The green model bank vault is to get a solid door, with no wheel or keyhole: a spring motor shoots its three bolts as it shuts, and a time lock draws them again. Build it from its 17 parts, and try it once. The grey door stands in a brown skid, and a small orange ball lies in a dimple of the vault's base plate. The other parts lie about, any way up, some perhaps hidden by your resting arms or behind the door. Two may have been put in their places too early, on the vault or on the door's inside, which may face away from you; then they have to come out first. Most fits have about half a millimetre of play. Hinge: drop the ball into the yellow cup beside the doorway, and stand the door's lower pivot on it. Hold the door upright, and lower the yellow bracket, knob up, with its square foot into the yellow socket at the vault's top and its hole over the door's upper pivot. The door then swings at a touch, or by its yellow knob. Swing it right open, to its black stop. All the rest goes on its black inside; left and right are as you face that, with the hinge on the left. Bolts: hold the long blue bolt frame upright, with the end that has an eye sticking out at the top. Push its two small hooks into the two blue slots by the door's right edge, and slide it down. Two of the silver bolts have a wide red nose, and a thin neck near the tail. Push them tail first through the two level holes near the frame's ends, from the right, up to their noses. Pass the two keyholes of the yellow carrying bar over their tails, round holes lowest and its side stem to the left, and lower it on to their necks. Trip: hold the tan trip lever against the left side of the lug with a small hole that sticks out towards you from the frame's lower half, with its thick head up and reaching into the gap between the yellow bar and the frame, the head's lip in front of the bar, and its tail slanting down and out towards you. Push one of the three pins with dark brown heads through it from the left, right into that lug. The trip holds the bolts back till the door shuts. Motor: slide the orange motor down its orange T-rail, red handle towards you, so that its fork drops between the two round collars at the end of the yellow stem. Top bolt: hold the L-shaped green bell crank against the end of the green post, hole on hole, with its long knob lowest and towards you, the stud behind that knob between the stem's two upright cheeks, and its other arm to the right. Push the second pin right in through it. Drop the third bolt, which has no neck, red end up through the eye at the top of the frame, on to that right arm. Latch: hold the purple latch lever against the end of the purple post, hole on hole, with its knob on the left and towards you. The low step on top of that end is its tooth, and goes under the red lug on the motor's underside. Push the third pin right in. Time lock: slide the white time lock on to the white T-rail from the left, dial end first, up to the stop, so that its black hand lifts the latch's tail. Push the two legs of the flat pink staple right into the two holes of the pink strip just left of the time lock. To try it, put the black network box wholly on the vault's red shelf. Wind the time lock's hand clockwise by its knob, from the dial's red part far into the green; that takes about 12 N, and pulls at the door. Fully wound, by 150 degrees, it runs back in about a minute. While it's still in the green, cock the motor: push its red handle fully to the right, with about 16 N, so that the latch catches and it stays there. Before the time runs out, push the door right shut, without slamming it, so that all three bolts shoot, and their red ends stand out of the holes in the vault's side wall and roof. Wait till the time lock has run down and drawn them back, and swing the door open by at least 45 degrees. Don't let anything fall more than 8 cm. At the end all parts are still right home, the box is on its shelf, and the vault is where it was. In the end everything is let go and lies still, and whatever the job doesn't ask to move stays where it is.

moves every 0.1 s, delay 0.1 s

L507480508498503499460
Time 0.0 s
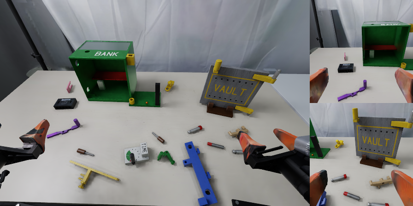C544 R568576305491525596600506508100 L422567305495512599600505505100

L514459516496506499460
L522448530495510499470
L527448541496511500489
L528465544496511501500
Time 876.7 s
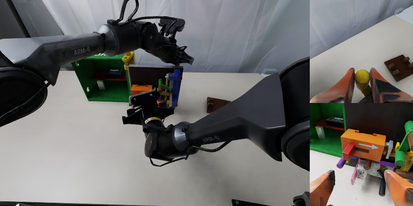C544 R492592347478535591597498524077 L524561375553557563576501436020

R497486518504503507500
R496491518503502505500
R496496514502501504500
R496499512501501503500
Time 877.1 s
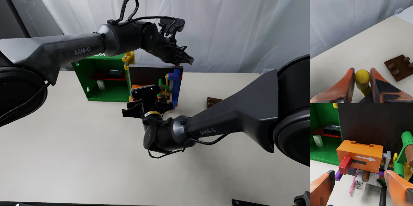C544 R492590352479532592598501522077 L524561375553557563576501436020

R495499511501500503500
R495499511
R496500510
R496500510
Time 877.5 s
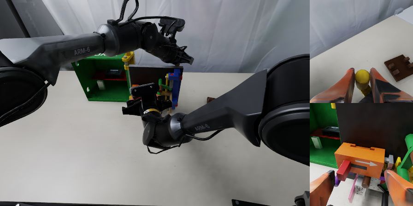C544 R491590354478531592597501523077 L524561375553557563576501436020

R497499508
R498499508
R497499507
R498499507
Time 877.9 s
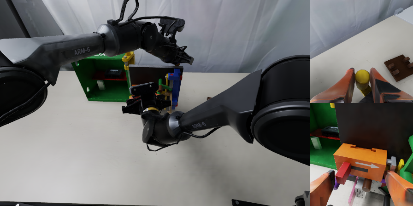C544 R490591356478531592597501523077 L524561375553557563576501436020

R498499506
R499498504
R499498503500501503500
R499498503
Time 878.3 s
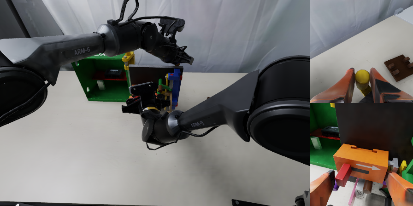C544 R490591357478531592597501523077 L524561375553557563576501436020

R499498503
R499498503
R499498503
R499498503
R500499502
R500499502
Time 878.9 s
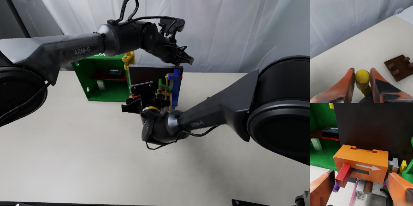C544 R490591357478531592597503522077 L524561375553557563576501436020

R500499502
R500499502
R500499502
R500499502
R500499502
hold
R500499502
R500499502
R500502502500500499500
R501505502500500497500
R501505502500500498490
R502504502500500498490
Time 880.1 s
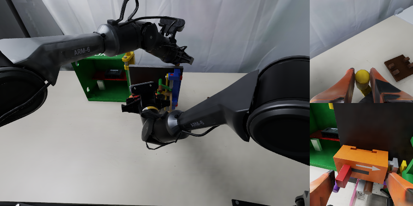C544 R490591357479531593598503521073 L524561375553557563576501436020

R503504502499500498486
R504504502499499498490
R505504502499499498484
R505505502499499498486
